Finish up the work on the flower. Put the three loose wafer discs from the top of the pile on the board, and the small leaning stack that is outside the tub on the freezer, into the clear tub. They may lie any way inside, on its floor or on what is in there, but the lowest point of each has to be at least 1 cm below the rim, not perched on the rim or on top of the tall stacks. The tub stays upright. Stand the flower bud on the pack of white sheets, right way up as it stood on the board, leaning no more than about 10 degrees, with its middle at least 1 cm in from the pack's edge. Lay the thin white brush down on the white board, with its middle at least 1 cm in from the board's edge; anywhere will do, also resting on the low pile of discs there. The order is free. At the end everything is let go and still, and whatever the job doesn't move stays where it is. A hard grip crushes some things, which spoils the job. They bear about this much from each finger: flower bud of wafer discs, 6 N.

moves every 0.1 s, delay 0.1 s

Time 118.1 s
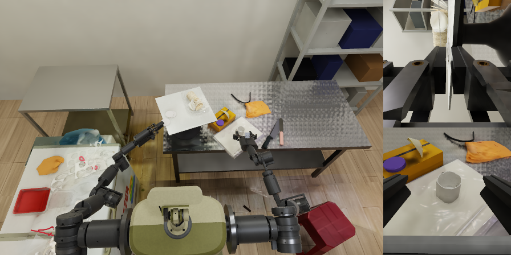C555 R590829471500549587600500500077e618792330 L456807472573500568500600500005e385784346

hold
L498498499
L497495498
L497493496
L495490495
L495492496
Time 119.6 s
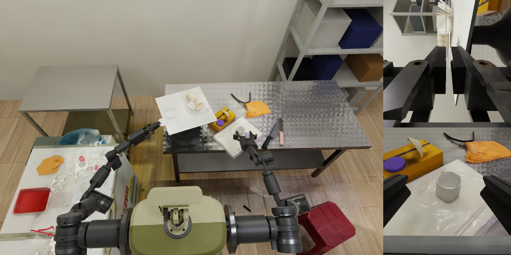C555 R590829471500549587600500500077e618792330 L450801466577505564496600497005e371784341

L458503464495513513500
L454505464495512514500
L455506463494512514500
L454507464494512514500
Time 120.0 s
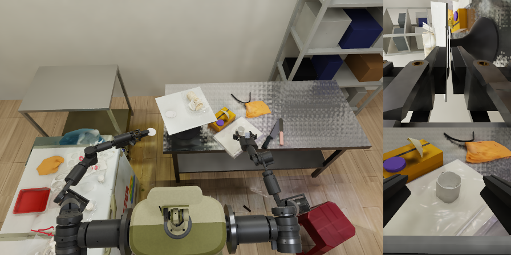C555 R590829471500549587600500500077e618792330 L433803449584525548476597490005e347772339

L456507465495513513500
L456507464494513513500
L456508464494512513500
L457509464494512513500
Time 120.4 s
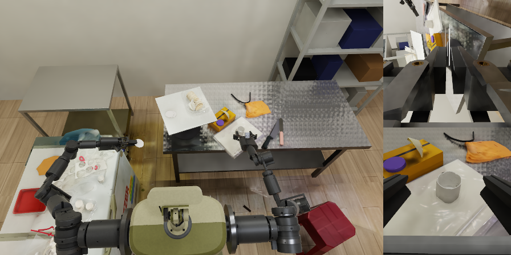C555 R590829471500549587600500500077e618792330 L415806432585546527456589488005e335757339

L457511465494513513500
L457511465494513513500
L457512464494512513500
L457512465494512513500
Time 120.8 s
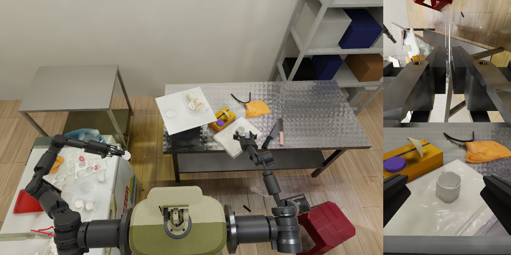C555 R590829471500549587600500500077e618792330 L397811416577563506437577490005e331746341

L457513466494512513500
L458513466494512513500
L457514465494512513500
L457514465494512513500
